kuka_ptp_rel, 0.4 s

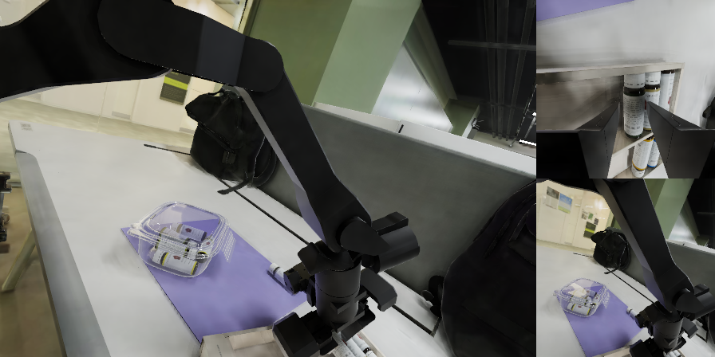R joints -27 144 106 -22 -5 -99, 528 -253 27, 49 -15 -86, 82 -25 51, 30. Camera 129 -321 318, 77 60 -23, 64 -69 34

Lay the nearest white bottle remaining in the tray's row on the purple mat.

PTP_REL {A1 0.02, A2 -0.02, A3 -0.46, A4 0.40, A5 0.01, A6 0.02}
GRIP(32.1)
